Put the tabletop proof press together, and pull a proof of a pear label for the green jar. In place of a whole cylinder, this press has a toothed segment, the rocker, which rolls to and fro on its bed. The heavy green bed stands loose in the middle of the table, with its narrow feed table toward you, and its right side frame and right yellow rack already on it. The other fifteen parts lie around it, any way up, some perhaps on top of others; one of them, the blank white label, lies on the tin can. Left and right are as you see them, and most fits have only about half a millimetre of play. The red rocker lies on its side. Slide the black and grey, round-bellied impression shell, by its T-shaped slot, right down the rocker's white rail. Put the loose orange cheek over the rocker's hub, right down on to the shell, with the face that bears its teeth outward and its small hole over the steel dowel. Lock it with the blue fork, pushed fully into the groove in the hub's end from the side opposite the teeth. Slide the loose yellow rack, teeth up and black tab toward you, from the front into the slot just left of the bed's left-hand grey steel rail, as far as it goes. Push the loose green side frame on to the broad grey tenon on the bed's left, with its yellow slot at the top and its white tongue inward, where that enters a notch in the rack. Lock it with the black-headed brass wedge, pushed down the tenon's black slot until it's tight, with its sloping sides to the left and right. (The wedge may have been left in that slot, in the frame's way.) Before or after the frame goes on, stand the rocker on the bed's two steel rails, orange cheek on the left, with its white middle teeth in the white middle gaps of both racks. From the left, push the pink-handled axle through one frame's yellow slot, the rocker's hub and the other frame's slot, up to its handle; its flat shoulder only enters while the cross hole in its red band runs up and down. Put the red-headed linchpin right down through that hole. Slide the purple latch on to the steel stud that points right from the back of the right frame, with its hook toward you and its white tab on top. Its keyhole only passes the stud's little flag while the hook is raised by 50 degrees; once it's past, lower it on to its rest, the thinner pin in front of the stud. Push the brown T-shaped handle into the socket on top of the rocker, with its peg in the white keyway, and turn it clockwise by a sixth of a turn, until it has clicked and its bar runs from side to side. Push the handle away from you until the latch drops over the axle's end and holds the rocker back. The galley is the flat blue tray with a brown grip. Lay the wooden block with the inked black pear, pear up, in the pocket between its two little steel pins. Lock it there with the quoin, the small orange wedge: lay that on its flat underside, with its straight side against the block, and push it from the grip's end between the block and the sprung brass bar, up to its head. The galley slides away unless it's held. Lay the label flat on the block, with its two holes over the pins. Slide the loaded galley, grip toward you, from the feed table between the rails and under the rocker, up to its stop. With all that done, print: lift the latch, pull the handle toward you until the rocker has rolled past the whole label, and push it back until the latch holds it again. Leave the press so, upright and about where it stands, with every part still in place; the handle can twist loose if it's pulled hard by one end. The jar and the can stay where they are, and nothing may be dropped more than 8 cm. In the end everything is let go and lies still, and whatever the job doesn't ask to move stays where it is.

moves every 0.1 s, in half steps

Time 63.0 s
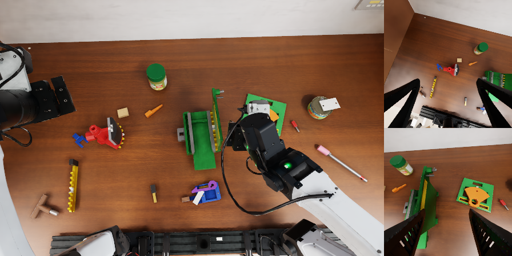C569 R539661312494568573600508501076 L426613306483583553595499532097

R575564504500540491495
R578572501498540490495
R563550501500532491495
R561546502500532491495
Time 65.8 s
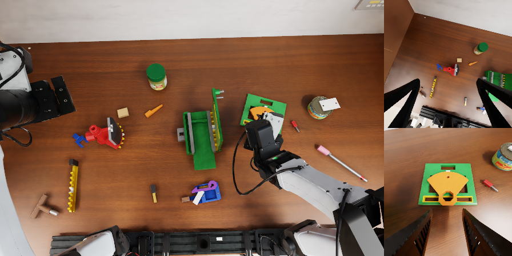C569 R560688315524571567594500466053 L426613306483583553595499532097

hold
hold
R502506514502500499500
R507514523504500500500
R507518519
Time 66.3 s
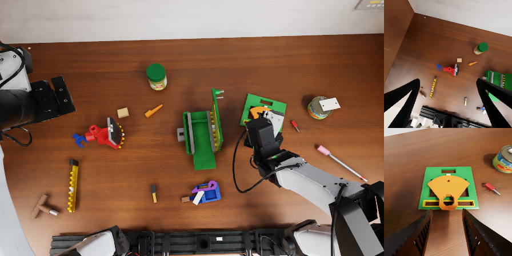C569 R560688318524569569594501466053 L426613306483583553595499532097

R507520514499498498500
R504520514
R504520514500498500500
R501520511
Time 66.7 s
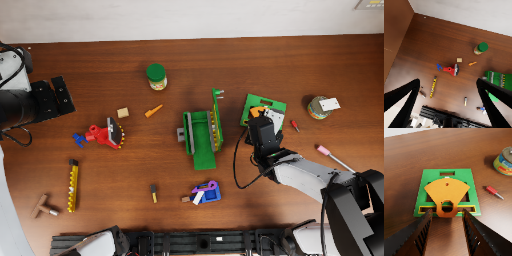C569 R562690321526567570594501465053 L426613306483583553595499532097

R499518507
R499518507
R498518510
R494518512499496503500
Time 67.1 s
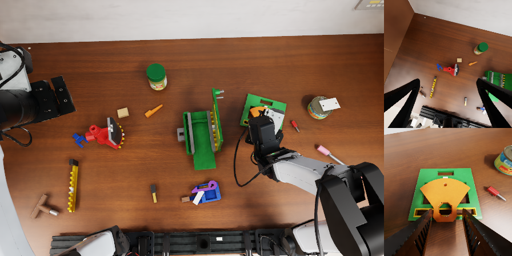C569 R563692322526566570593500464053 L426613306483583553595499532097

R492512511500496504500
R492508506497496504500
R493506503497496504500
R491506504497496504500
R490506502497496504500
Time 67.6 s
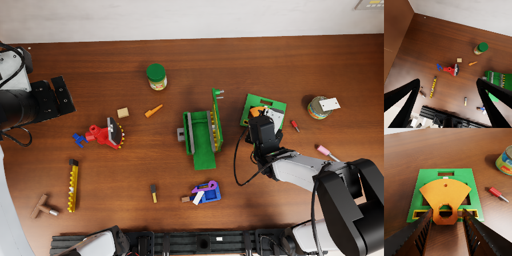C569 R563693322526566570594500465053 L426613306483583553595499532097

R490506502498496505500
R493502503
R495502504
R495500504
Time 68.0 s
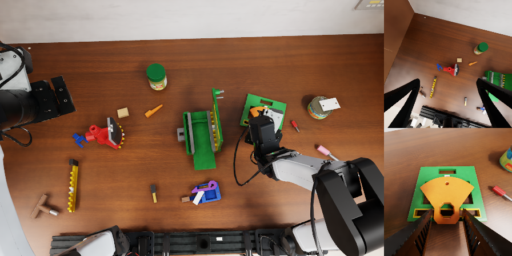C569 R563694322524568570594501466053 L426613306483583553595499532097

R497498504
R497496504
R497496504
R497496504
R497496504
R497496504
R497496504
R499496503
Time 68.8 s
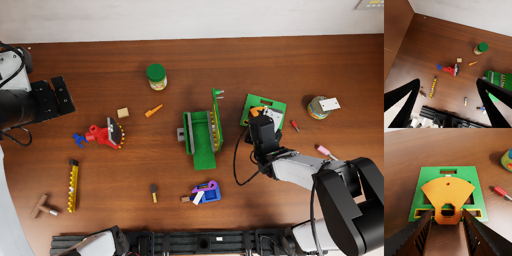C569 R562694323524568570594502466053 L426613306483583553595499532097

hold
hold
hold
R501498502500500500460
R501500502500500500460
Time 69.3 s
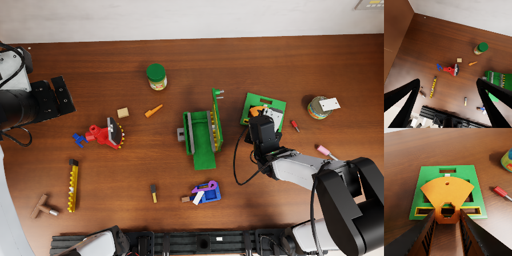C569 R562694323524568570594502466040 L426613306483583553595499532097

R500500500500500500460
R502500499499500498460
R502500499499500498460
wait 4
R501494502502500499490 L507500497500500496500
R501488502 L515502495500502491500
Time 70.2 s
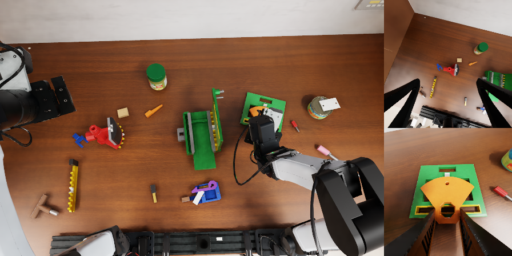C569 R562694323523568570594502467040 L426613306483583553595499532097

R498472501505500502490 L532506489500506482500
R497456499509500505490 L550508483502508472500
R489434496513496514490 L570510476504512461500
R483426488513494523490 L585510469505514454500
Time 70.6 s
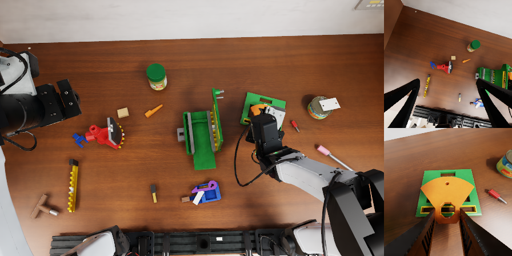C569 R562687322521566572595505468040 L433614304495584554595488528097

R471428476509488533490 L594510469507516448500
R466438465505484539490 L596510470506518446500
R460446457503482547490 L599510471506518446500
R455454451500480551490 L600508473507518446500
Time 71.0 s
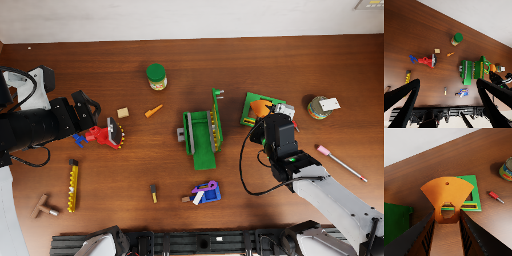C569 R558674318505565575594522475040 L446616299519581555591465520097

R450460446498478552490 L600504473507518444500
R448460445496476553490 L599504471507518444500
R447460443496476553490 L600502473507518444500
R445458444496476553490 L601502470504520443500
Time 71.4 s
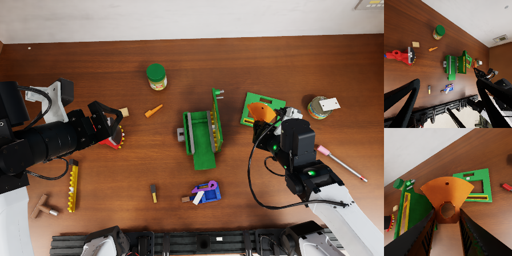C569 R552665311482563575589544484040 L459617296543571556581443511097

R445456444496474553490 L599502466504520443500
R445456444494474554490 L596502465501518442500
R443452445494474554490 L597502463501518442461
R442450443495472555490 L597502461499520441461
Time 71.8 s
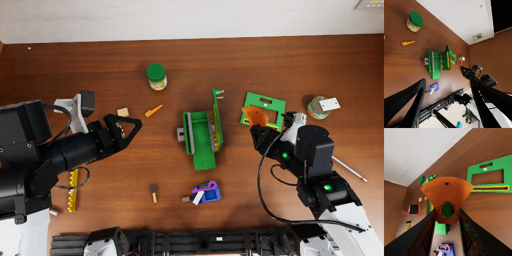C569 R546657304460557572577563492040 L473617292564554555565424499068

R443444445497472555490 L593504458495520443482
R442444443497472555490 L590506455491520443500
R443446441494470554490 L585508455487518444500
R445450440492470553490 L579512456482518449500
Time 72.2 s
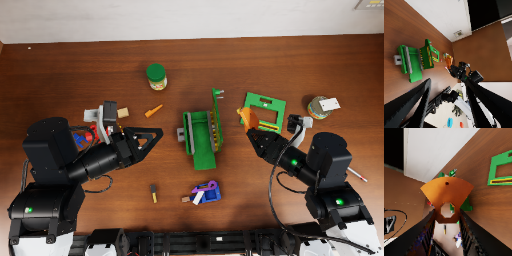C569 R539646298440543568560580502040 L486617288580531551543411486059

R447452439490470553490 L571516458480516452500
R448452436490472553490 L564520463477516456500
R450454437490472553490 L561522465476514458500
R450456437487470553490 L558524468475514461500
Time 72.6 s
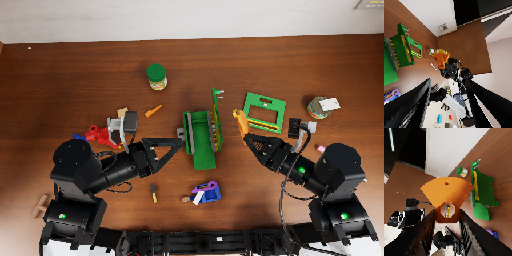C569 R532635291425523561537592511040 L497616283590510541520404481059

R454464440485472547490 L551524478476510467500
R457474443482472542490 L543524488476504474500
R464482451483476535490 L534522497480502481500
R476502467482482522490 L519522507481498489500
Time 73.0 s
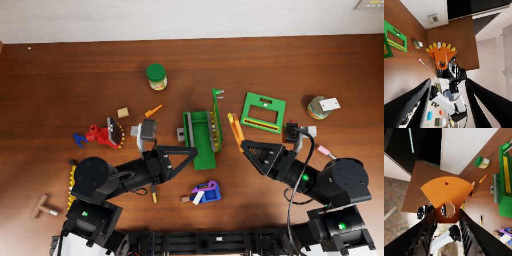C569 R527627284415507553517598514040 L505617279594499535504401484059

R480504472483484519490 L516520510484496494500
R481502474488486517490 L519518508488496494500
R480502472490486516490 L520512506493498494500
R484504475491486513490 L518516509494498496500
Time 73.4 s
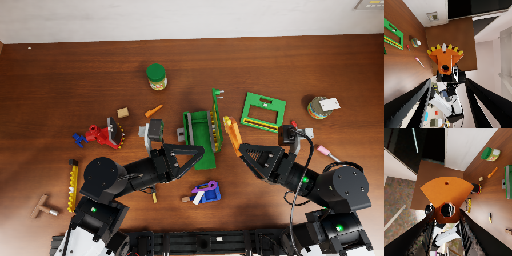C569 R525624282413501549508599512040 L508617279594496534501401487059

R486506480491488513490 L513516509495498498500
R486508480492490511490 L515516508495498498500
R486510480492490511490 L515514508496498500500
R489508481492490511490 L515514508494496501500
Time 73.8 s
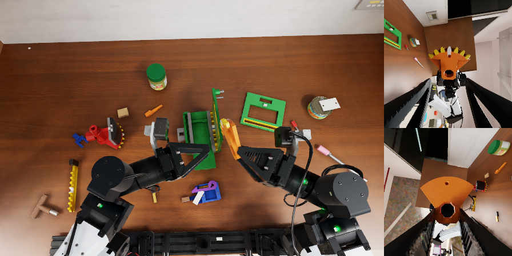C569 R523622280411496545502599512040 L511618280594496534500401488059

R491510486492492506490 L508512507
R492516488493494503490 L503506505
R493516490495494503490 L501504506
R496516491496494502490 L502504504
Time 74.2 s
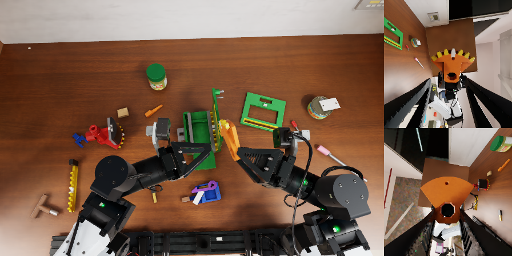C569 R523621279411495544500599511040 L511619281593497535500401489059

R497518493496496500490 L501504502
R497518493496496500490
R497514493
R497510495
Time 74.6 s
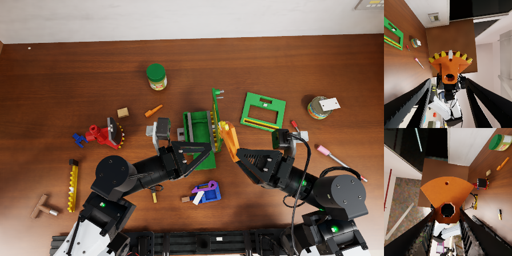C569 R522623279410496544500600509040 L511619281593497536500401489059

R498504496
hold
hold
hold
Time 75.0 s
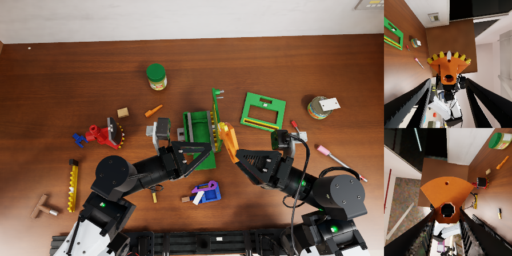C569 R522624278410496543499600508040 L511619281593497536500401489059

hold
hold
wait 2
L515498504503500496500
L528496509506500495500
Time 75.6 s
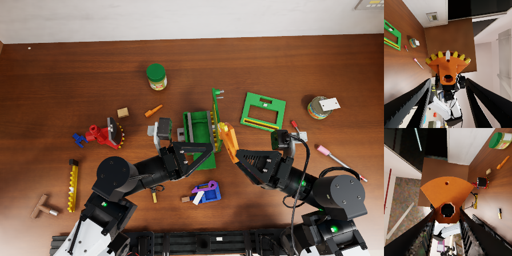C569 R522623278410496543499600509040 L513618281594494535499401487059

L523502511
L520506515
L518498514
L519494513
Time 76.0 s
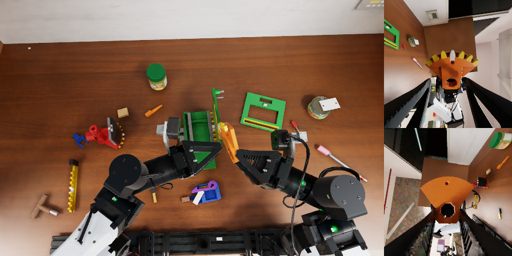C569 R522623278410496543499600509040 L517621282594495535499401489059

L517486512
L512480512505496496500
L513474514505496496500
L515474513503496496500
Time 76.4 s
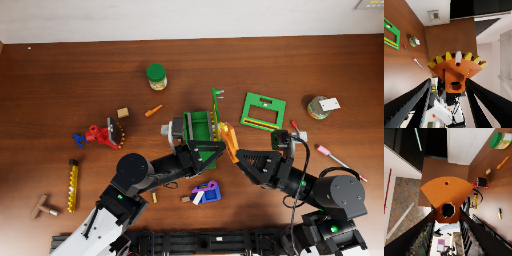C569 R522623278410496543499600509040 L519622283593496535500401490059

L515472513
L510464513505498496500
L508462512507498497500
L506464508507498497500
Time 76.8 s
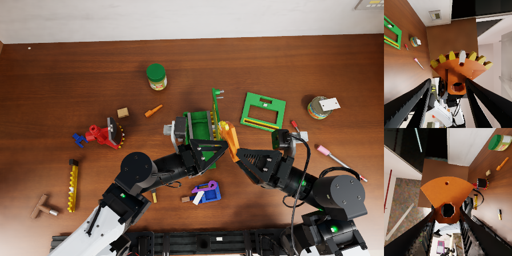C569 R523623279411495545499600509040 L520623284593497536500400491059

R497500495 L506464508506498495500
R497500495 L505464506506498495500
R497500495 L505464506507500497500
R496502495 L503466507507500497500
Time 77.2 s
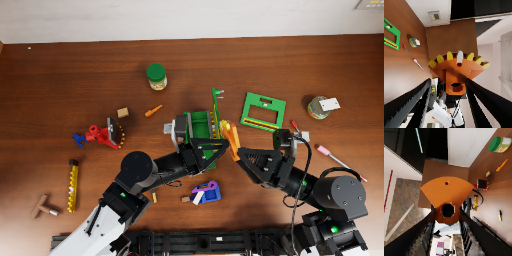C569 R523623279411495546499600510040 L521621284593496536499401490059

R495504494 L503474505505500497500
R494504492497494499490 L501488502
R499504503
R499504503
R499502503
R499502503
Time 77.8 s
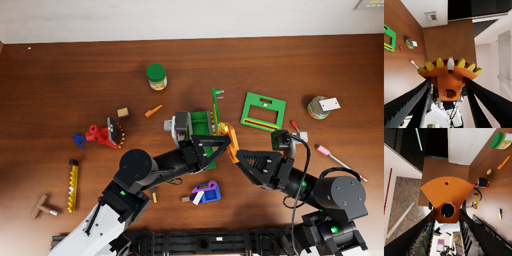C569 R522623278410495543499600509040 L521618285593494536498401488059

hold
hold
hold
hold
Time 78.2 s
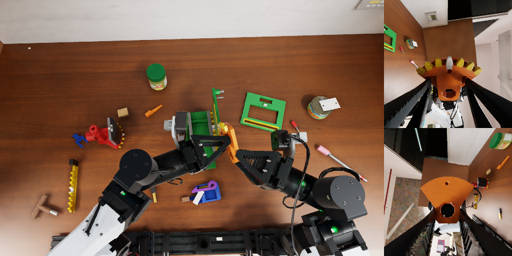C569 R522623278410496544499600509040 L521618285593494536499401488059

hold
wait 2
L500502500500500500460
L500502500500500500460
L500500500500500500461
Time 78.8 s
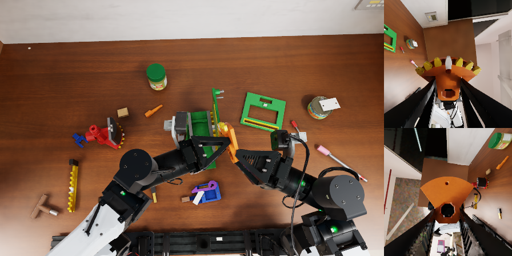C569 R522624278410496544499600508040 L521618285593494537499401488040

L500502500500500500461
L500500500500500500461
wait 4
R502498499502500499522
R502498499503500501522
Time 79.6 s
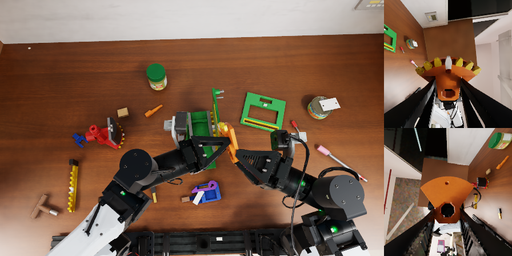C569 R522624278410496543499600508051 L521618285593494537499401488040

R502498499503500501519
R504498503
R504498505
R504498505
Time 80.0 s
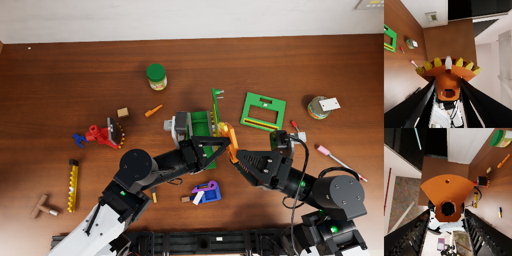C569 R522623278409496542499600509061 L521618285593494537499401488040

R506498504
R509498500498502501500
R518498491
R526500485495500498500
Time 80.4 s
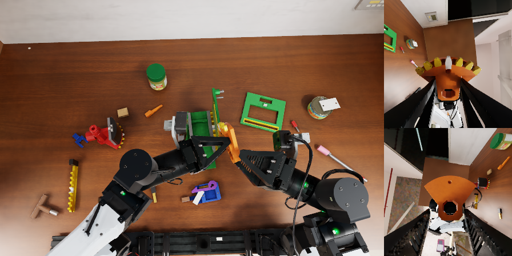C569 R524623277410495544499600509061 L521618285593494537499401488040

R532502478492498497500
R531500477495496498500
R522494476499492498500
R515496475497490499500
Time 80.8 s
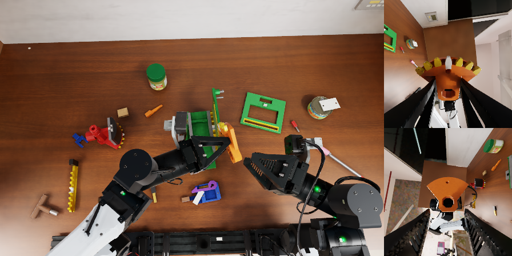C569 R530624276411497546501600507061 L521618285593494537499401488040

R513498476496490500500
R514496478496492500500
R513498481496494500500
R508500483496494500500
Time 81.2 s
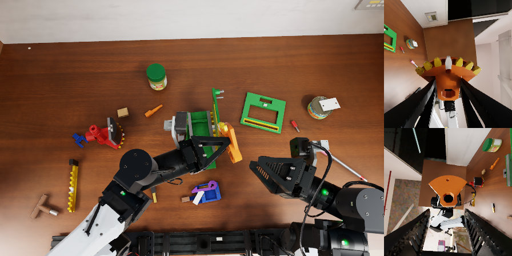C569 R532623274411498545501600506061 L521618285593494537499401488040

R508500483496494500500
R510502484496496500500
R509502487496496500500
R504502489496494500500
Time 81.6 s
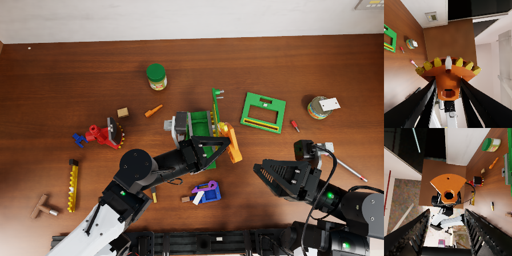C569 R534623272410498544501600506061 L521618285593494537499401488040

R499504494496496500500
R500502496
hold
hold
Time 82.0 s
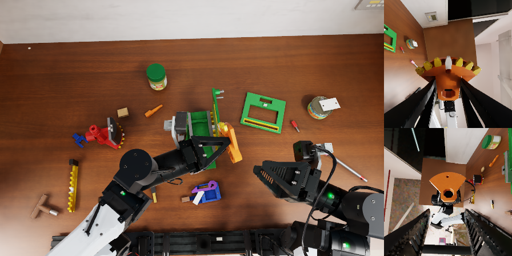C569 R534624272410499543501600505061 L521618285593494537499401488040

hold
hold
hold
hold
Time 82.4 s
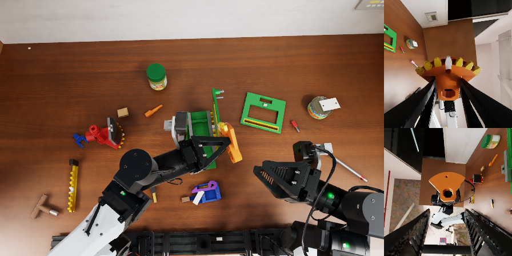C569 R534624272410499543501600504061 L521618285593494537499401488040

L495504503501496502490
L490506502503494505490
L478510506509490514490
L469510508516486519490
L457506516525482526490
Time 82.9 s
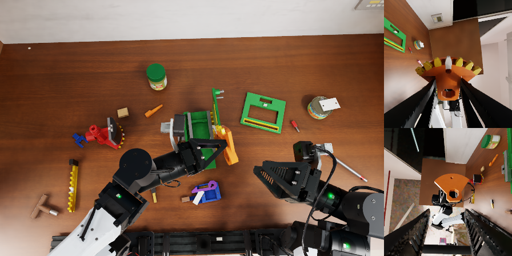C569 R534624272410499543501600504061 L519623285592503539508401488040

L449506522530478530490
L445502524534478535490
L444494527537478536490
L445486528540482538490
